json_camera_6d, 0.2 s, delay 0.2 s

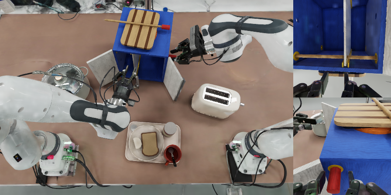R 135 -217 904, -80 12 59, 12 -93 34, 45. L -79 -142 864, 28 -90 33, -96 -26 10, 30. Camera 1036, 0 -35 -94
{"right": {"position": [0.135, -0.217, 0.904], "rotation": [-0.595, -0.340, -0.728, 0.117, -0.933, 0.341], "gripper": 0.045}, "left": {"position": [-0.079, -0.142, 0.864], "rotation": [0.003, 0.345, 0.939, -0.960, -0.263, 0.100], "gripper": 0.030}}

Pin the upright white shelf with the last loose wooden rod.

{"right": {"position": [0.175, -0.297, 0.856], "rotation": [-0.585, -0.350, -0.732, 0.127, -0.931, 0.343], "gripper": 0.044}, "left": {"position": [-0.079, -0.142, 0.864], "rotation": [0.003, 0.345, 0.939, -0.960, -0.263, 0.100], "gripper": 0.030}}
